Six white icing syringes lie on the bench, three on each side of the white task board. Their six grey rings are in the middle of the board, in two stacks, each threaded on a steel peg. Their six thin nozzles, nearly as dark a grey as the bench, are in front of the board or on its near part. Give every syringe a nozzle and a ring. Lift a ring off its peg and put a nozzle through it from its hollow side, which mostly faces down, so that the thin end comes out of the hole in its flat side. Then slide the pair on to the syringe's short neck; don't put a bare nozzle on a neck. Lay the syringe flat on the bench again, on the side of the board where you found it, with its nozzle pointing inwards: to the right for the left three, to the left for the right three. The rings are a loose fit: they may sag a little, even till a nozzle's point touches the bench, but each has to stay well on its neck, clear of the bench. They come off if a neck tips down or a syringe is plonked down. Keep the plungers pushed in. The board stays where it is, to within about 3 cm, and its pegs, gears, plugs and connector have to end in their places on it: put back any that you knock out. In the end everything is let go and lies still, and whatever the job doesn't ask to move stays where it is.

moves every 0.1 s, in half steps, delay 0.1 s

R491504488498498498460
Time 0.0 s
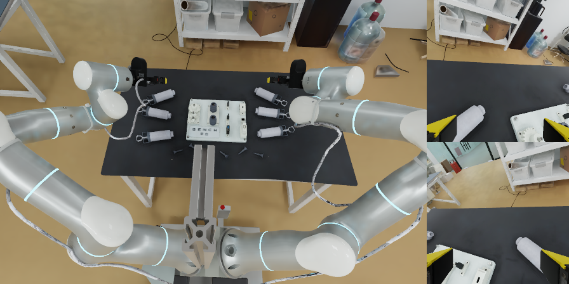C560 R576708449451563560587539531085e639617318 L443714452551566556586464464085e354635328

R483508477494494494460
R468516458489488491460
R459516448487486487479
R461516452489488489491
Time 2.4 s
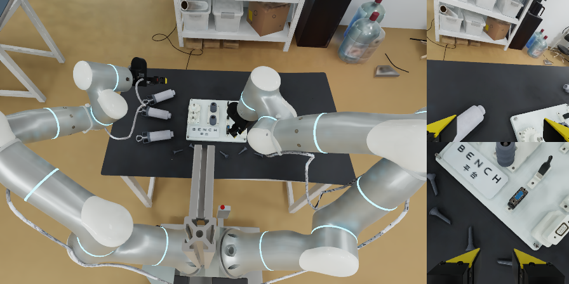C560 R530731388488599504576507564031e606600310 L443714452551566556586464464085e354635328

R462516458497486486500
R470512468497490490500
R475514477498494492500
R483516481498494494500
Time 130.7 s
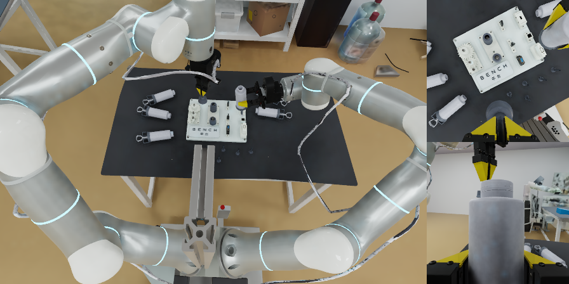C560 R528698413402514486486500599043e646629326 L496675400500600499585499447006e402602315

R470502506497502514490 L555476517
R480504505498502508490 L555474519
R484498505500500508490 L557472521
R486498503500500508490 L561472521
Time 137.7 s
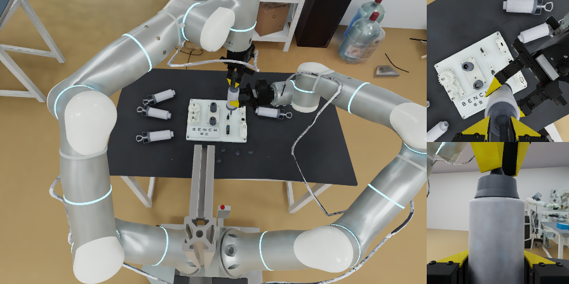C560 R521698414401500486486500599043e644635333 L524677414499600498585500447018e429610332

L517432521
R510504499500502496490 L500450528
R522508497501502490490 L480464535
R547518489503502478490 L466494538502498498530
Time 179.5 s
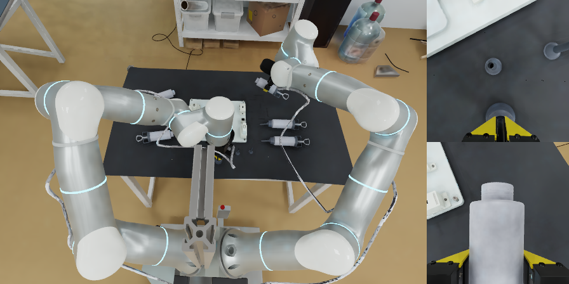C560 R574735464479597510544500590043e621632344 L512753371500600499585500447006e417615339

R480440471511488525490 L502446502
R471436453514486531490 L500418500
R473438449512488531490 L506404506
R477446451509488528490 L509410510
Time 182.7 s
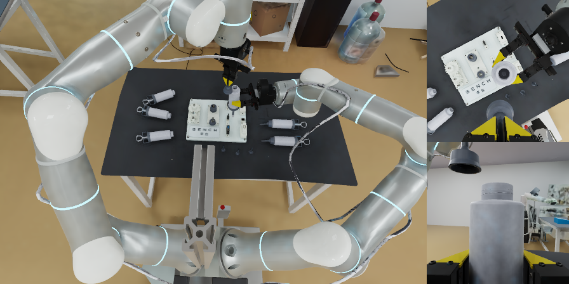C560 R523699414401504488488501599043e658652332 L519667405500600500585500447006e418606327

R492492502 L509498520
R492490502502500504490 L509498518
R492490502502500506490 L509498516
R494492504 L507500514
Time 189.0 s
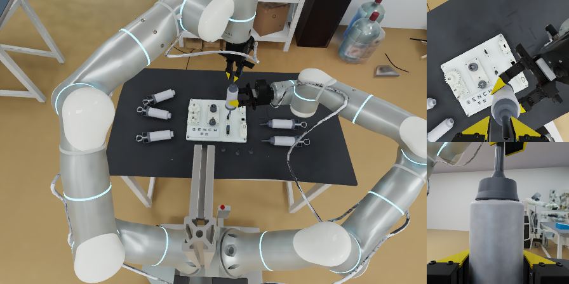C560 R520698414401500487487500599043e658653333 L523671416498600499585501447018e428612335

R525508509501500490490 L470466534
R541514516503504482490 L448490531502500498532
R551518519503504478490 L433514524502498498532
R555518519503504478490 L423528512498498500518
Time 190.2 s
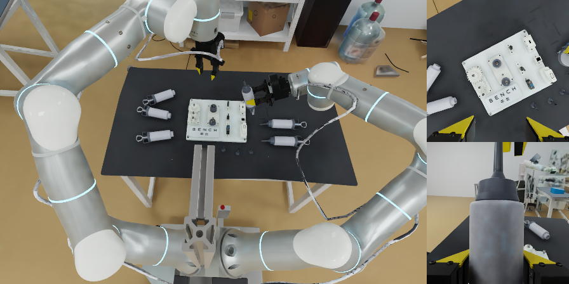C560 R542707421407535491491500600043e658642325 L497677423500600500584500446049e409610332

R541512516501504484490 L448530501
R541514514501504484490 L450530499
R551520515501504478490 L448534499
R559518521503504476490 L434542500
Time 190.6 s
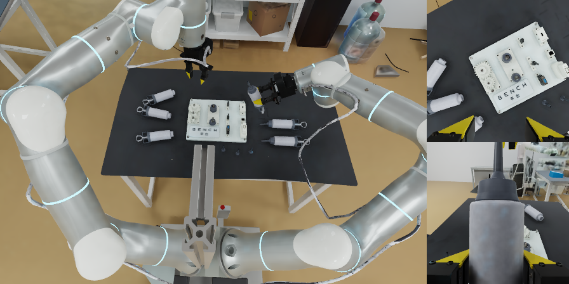C560 R550710424412547493493501600043e657639323 L487684424500600500584500446049e402610330

R541512516503502484490 L450532499
R539514514501504484490 L452530499
R549522517501504478490 L448534499
R557522521501504476490 L432542500
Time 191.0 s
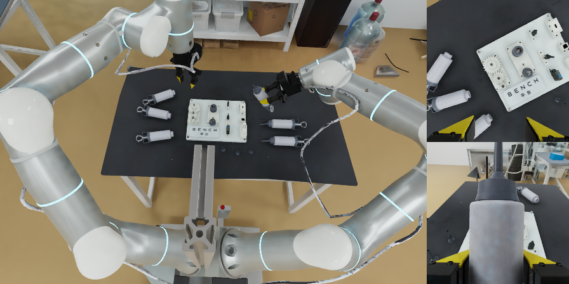C560 R559713427420559495494500600043e657636321 L477690424500600500584500446049e395610328

R539516516501504484490 L448532499
R537522518501504484490 L450530499
R541532522501504478490 L448534501
R545538524501504476490 L434542502
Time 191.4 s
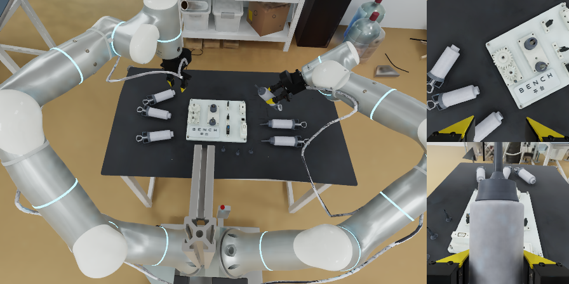C560 R567718431429570497496500600043e655634321 L466696424500600500584500446049e389610326

R529528514499504484490 L450532499
R529530516499504484490 L452530499
R535538522501504478490 L448534501
R539544524501504476490 L434542500
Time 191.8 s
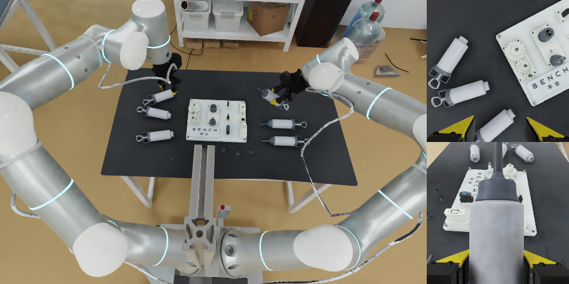C560 R574723434439579499499500600043e653633323 L456703425500600500584500446049e384611324

R527532515499502484490 L448532499
R529536516499502482490 L450530499
R541542524499504474490 L448534503
R543546526499504474490 L438540499
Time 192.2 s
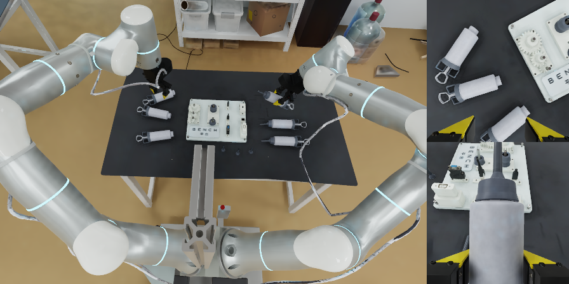C560 R580730438451587500500500600043e650633326 L446709425500600500584500446049e379612323

R545550526501504474490 L448534499
R550554527500504470490 L462524498
R537546520499504476490 L476514499
R531552514497502474490 L488508499
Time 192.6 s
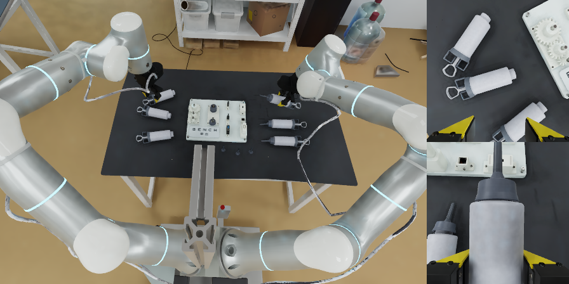C560 R589739443469595501503500600043e645633331 L437715425500600500585500447049e376614321

R533554514498502470490
R521544509499502478490
R512540501499500482490
R514536499499500482490
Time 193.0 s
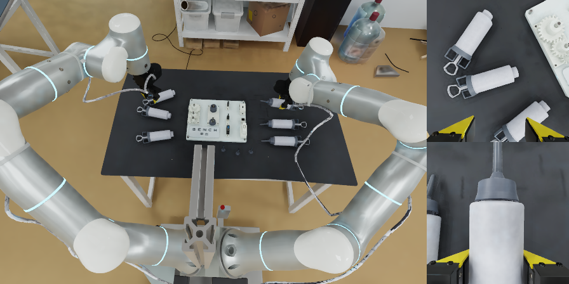C560 R594748445485599501504500600043e639634336 L436716425500600500585500447049e375614321

R510536497499500484490
R506528498499500490490
R506522498500500492490
R506518500500500494490
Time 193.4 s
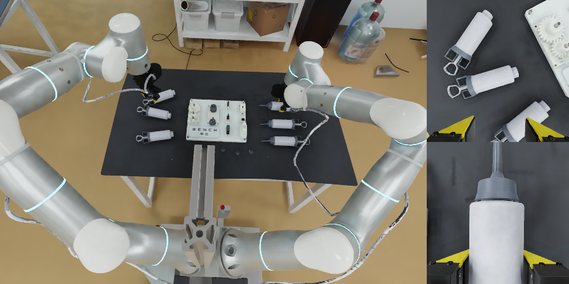C560 R595753445494600500504500600043e636634339 L436716425500600500585500447049e375614321

R504518500500500496490
R504516502500502496490
R506512500
R504510502500500496490
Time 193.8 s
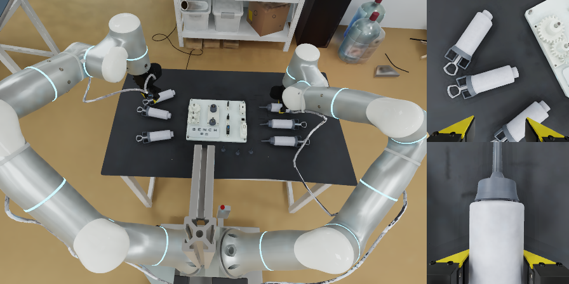C560 R595756445497600500504500600043e634635340 L436716425500600500585500447049e375614321

R504512502
R502510502
R504506502
R506506500
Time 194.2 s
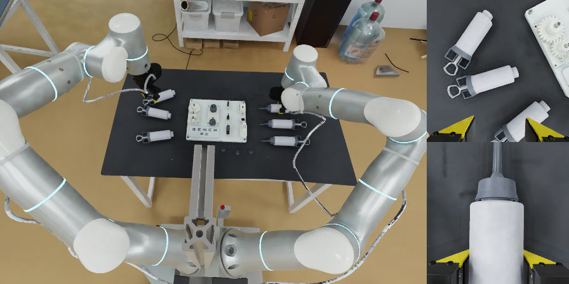C560 R595757445498600500504500600043e634635341 L436716425500600500585500447049e375614321

R506506500
R506506500
R504506500
R504506498
R504506498
R504506498
R504506498
R504506498
R504506498500500498516 L502504496500506500511
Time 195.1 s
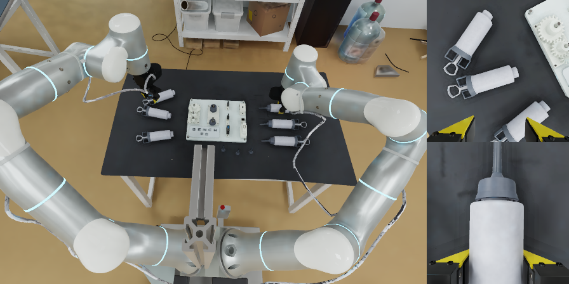C560 R595757446498600500504500600043e634635341 L436716425500600500585500447049e375614321

R504506498500500498516 L502506492500510500511
R502492498498500500511 L503516480500518500506
R500474502 L502522472500526500500
R494442506502502500500 L504528462498530500500
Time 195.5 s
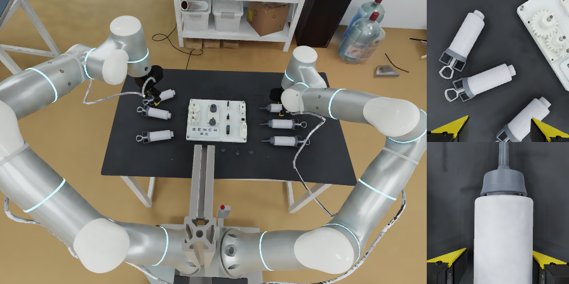C560 R596758444499600499504501600058e633635341 L437718423500600501578501438060e375614321

R488420509 L504528462498532500500
R487434511 L503518474500520500500
R475438511504508502490 L503516476500516500500
R462440502502516500490 L503518474500524498500
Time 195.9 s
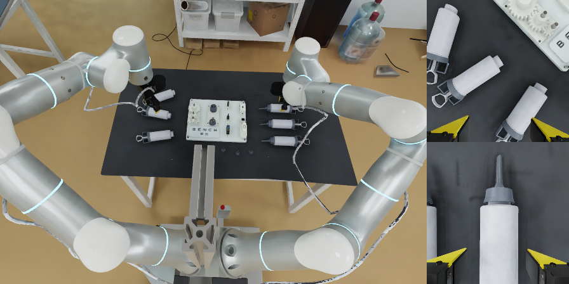C560 R595748444499600499506501600056e633631338 L437722417499600500565501424060e373614319

R458436506504512500495 L503520474498522498500
R444442507504514502500 L501522474498518500500
R436454505502522502500 L503520474500522500500
R430458504502520500500 L504520472500524500500
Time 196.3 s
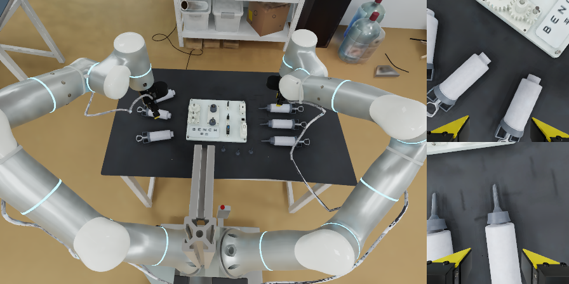C560 R587739444499600499520501598049e630627336 L438726413500600501551501414060e371614318

R422468502502518498500 L504520472498522500500
R418478502502520500500 L503520474498522500500
R416484501502520500500 L503520474500522500500
R418488500502520500500 L503522474500520500500
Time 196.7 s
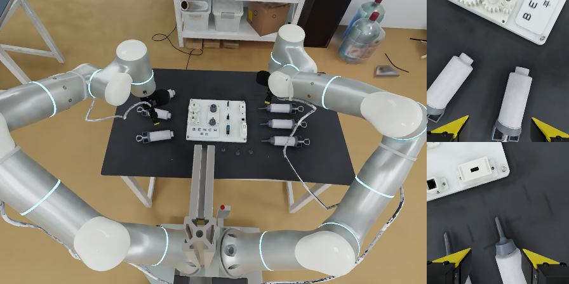C560 R573735444499600499537501593049e623625338 L439730408500600500535501406060e370615318

R418490502502520500500 L503522474498520500500
R420492502502520498500 L503522476498520500500
R450494503502510498500 L501514486500510500500
R448492503500510500500 L501516488500506500500
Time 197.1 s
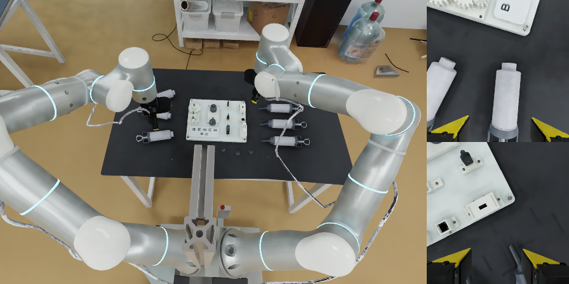C560 R558734443500600500550500587049e614624341 L440733404500600500521500402060e369615318

R438492503500520500500 L500520492500506500500
R422490504502520500500 L499524488498506500500
R446492501502510500500 L499518490
R446492501502510500500 L500514494
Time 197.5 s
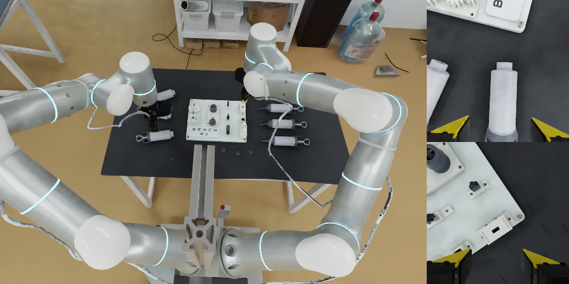C560 R547734443500600499561501579049e606624342 L440736402500600501517501401060e369616318

R434492502502520500500 L498514498
R418492500502520500500 L498516498
R446492501502510500500 L498512496
R448492503500512498500 L498508498
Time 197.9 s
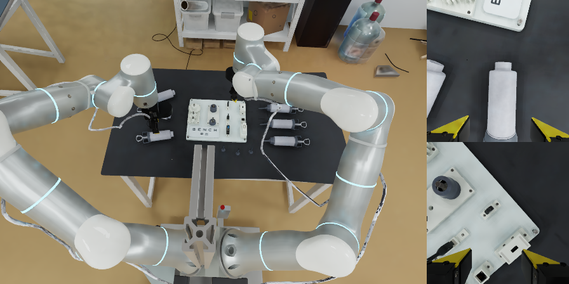C560 R535733443499600500570501571049e598624344 L440738402500600501516501401060e369616319

R436492501500520500500e444500503 L498504498
R418492502502520500500 L498504498
R446492503502510498500 L498504500
R452492505502510498500 L498504500
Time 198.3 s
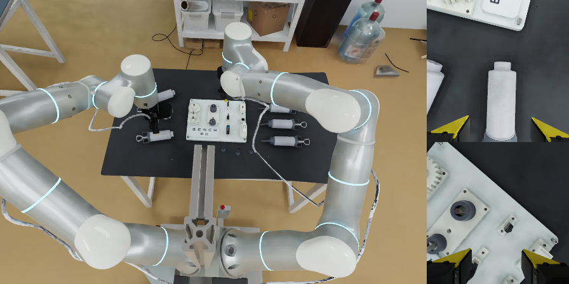C560 R524733442500600499579501561049e589625345 L440739402500600500516500401060e369616319

R448494503502518500500
R442496501502514500500
R450496501502510500500
R470494502
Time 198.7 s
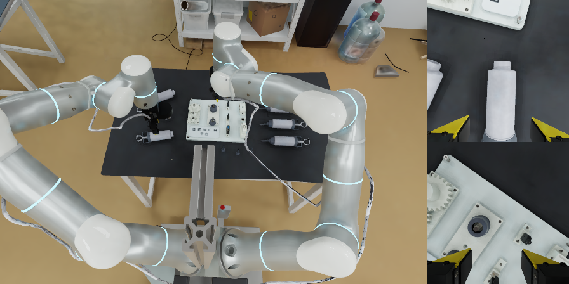C560 R515733442500600499585500552049e581626345 L440739402500600500517500401060e369616319

R478500501500504500500
R480504501500506500500
R478506501
R480504501502504500500
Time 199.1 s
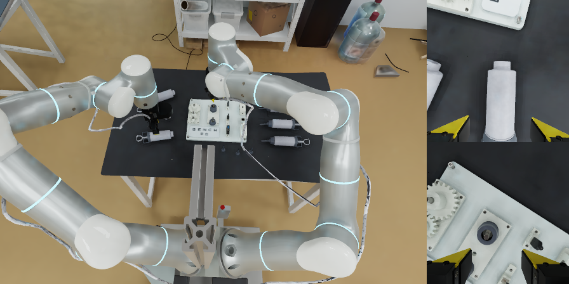C560 R510734442500600499587500549049e578627346 L440739402500600500517500401060e369616320

R482502503
R486500503500502500500
R492502502
R496504502
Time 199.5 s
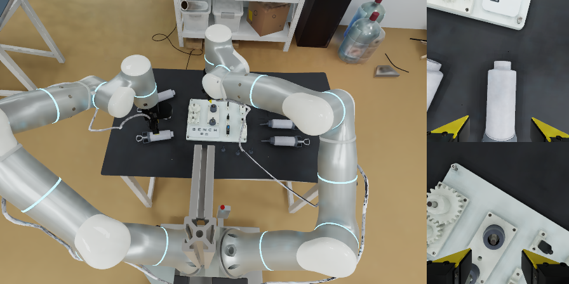C560 R508736442500600499588500547049e576628346 L440739402500600500517500401060e369616320

R498508502
R500506502
R500504500
hold
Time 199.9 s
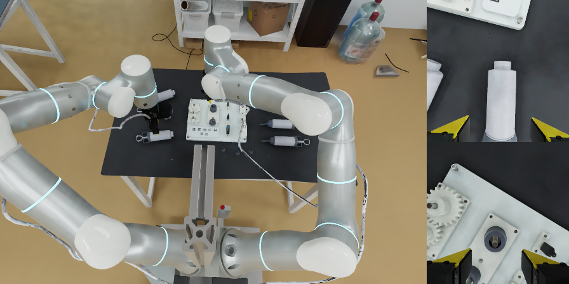C560 R507737442500600499588500547049e575629346 L440739402500600500517500401060e369616320

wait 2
R500512502 L500512498
R498522502 L500526498
R498542500 L500554494
R498556500 L501574490
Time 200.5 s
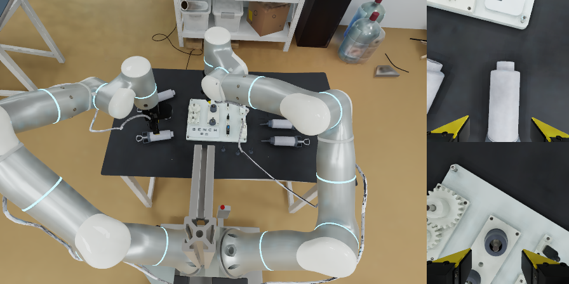C560 R506739443500600500588500547049e574630347 L440742403500600501517501401060e370617321

R502544498 L499558486
R504538498 L499552486
R500536502 L502552496
R500530500 L500546492
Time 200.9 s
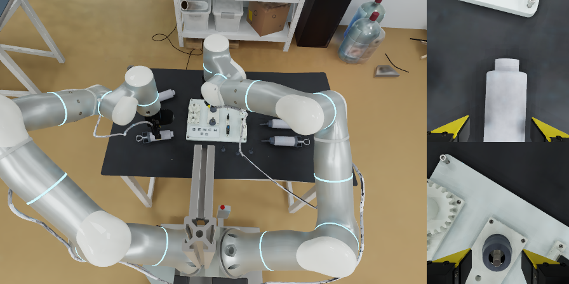C560 R506747443500600500588500547049e573633349 L440753402500600501517501401060e371620327

R504522498 L498530492
R502508502500502500472 L500512496500502500468
R502502502502502500472 L500504498500502500468
R500500502502500500484 L500502498500500500481
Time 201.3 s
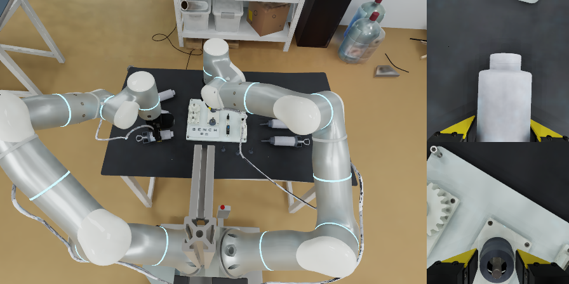C560 R506751443500600500589500546034e572634350 L440758402500600501516501401045e372622330

R502500500500500500490 L502502498500500500486
R502500500500500500490 L502502496498500500486
R502500500500500500490 L500500496498502500486
hold
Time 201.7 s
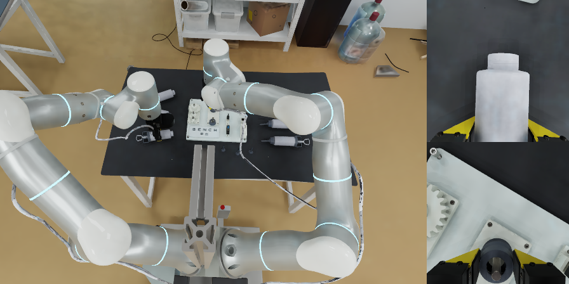C560 R506751443500600500589500546031e572634350 L440758402500600500516500401043e372622330

hold
R500482500
R500464500
R498438496
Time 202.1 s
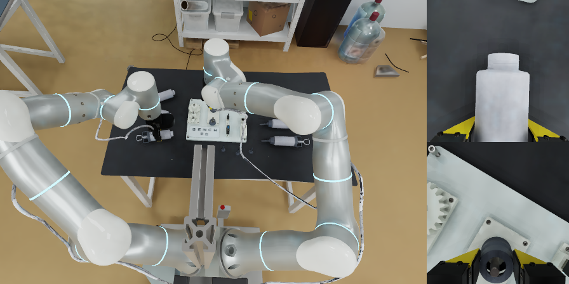C560 R507750442501600499589500546031e573633349 L440758402500600500516500401043e372622330

R496420494
R492426494
R496444470
R503458446
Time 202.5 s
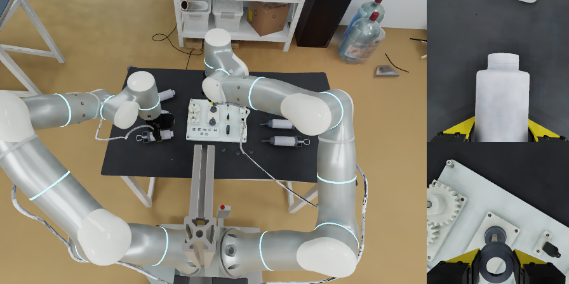C560 R508738441500600500589500546031e576628346 L440758401500600500516500401043e372622330

R505468444
R509480441
R512492431
R516496421
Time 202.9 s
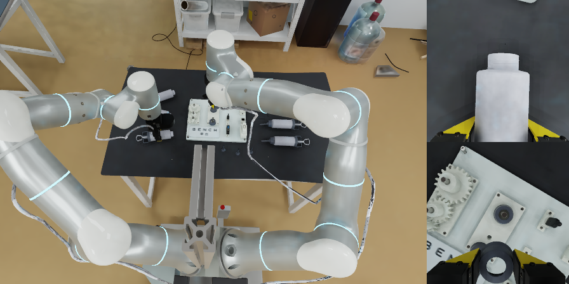C560 R509734430500600500589500546031e581620340 L440758401500600500516500401043e372622330

R513498443
R511496443
R515496435
R516496423
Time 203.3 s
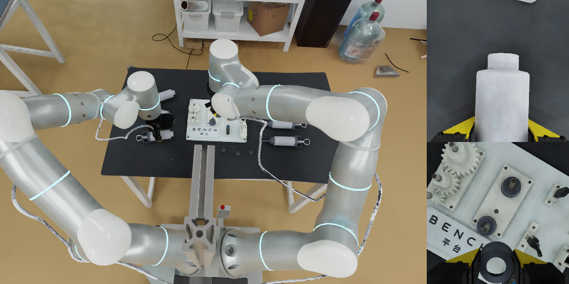C560 R512734418500600500589500546031e586614334 L440758401500600500516500401043e372622330

R511496443
R513496445
R515496437
R516496423
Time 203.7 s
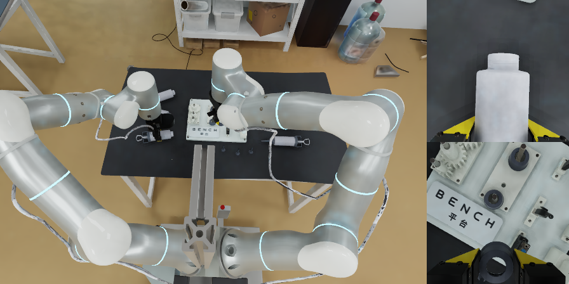C560 R515734406500600500589500546031e590609328 L440758401500600500516500401043e372622330

R511496443
R511498445
R511498443
R513498439
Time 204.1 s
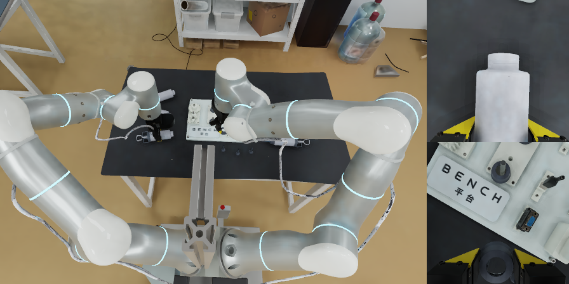C560 R517734395500600500589500546032e595605322 L440758401500600500516500401043e372622330

R509498447
R504498472
R503502480
R503506480
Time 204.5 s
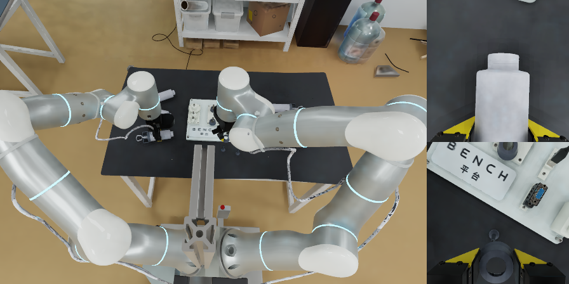C560 R519734386500600500589500546032e598603318 L440758401500600500516500401043e372622330

R503508478
R503508482e493494488
R501504486e493494490
R501502488
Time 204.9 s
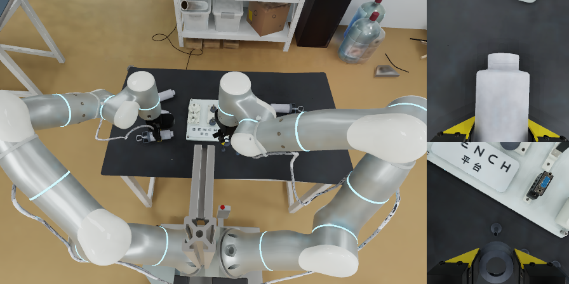C560 R520736383500600500589500546032e598602317 L440758401500600500516500401043e372622330

R500500494
R498502498
R496506500
R498510500
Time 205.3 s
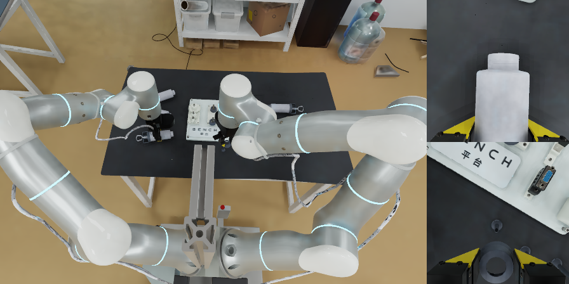C560 R520737381500600500589500546032e598602316 L440758401500600500516500401043e372622330

R500510500
R500506500
hold
hold
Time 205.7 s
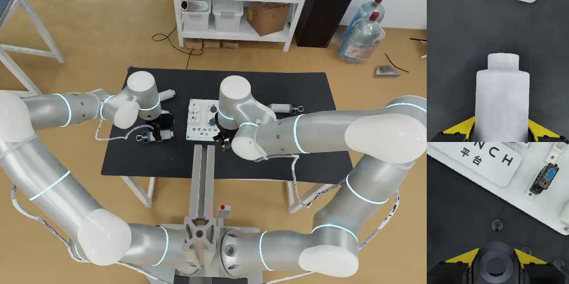C560 R520738381500600500589500546032e597602317 L440758401500600500516500401043e372622330

hold
R496504504
R494508508
R491520517
R487528523
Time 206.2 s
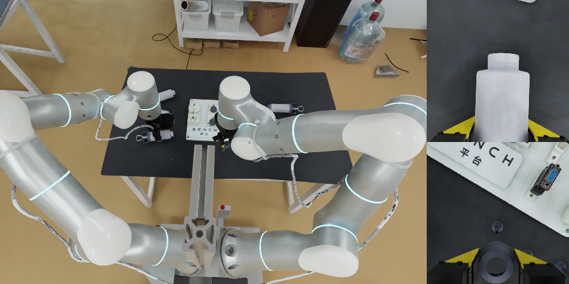C560 R520740382500600500589500546032e596603318 L440758401500600500516500401043e372622330

R491544521
R493552516
R500560508
R502558504
